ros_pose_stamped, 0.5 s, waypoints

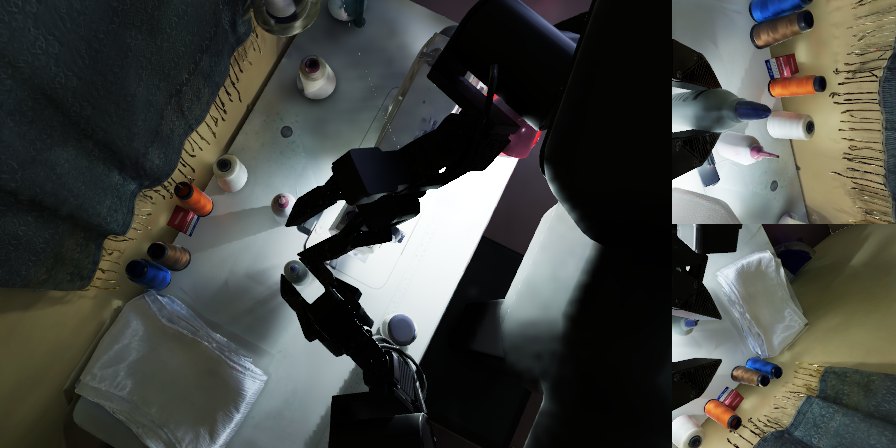R 264 77 349, 49 57 -65, 76 -64 1, 36. L 269 116 153, 76 -28 -59, -34 -94 0, 35. Camera 179 149 1000, 8 -16 -98, -88 -47 0
right_pose: {position: {x: 0.2641, y: 0.0771, z: 0.3491}, orientation: {x: -0.824, y: -0.386, z: -0.379, w: 0.170}}
right_gripper: {position: 0.0359}
left_pose: {position: {x: 0.2694, y: 0.1156, z: 0.1528}, orientation: {x: 0.877, y: -0.155, z: 0.447, w: 0.082}}
left_gripper: {position: 0.0350}

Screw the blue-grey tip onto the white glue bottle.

right_pose: {position: {x: 0.2642, y: 0.0770, z: 0.3489}, orientation: {x: -0.823, y: -0.387, z: -0.379, w: 0.170}}
right_gripper: {position: 0.0358}
left_pose: {position: {x: 0.2535, y: 0.1195, z: 0.0875}, orientation: {x: 0.879, y: -0.153, z: 0.445, w: 0.084}}
left_gripper: {position: 0.0000}
